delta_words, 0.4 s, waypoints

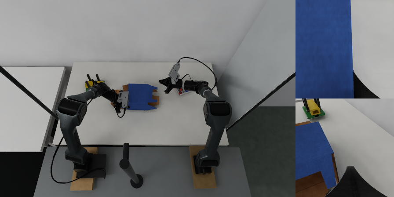R 84 883 596, -80 45 41, 45 -1 89, 0. L -123 974 476, 55 83 -7, -6 -4 -100, 2. Camera 1014, 0 88 48, 100 0 0

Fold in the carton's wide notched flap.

R right 0 tipaway 0 L left 21 up 4 away 27 tipaway 2 ccw 2 close 2
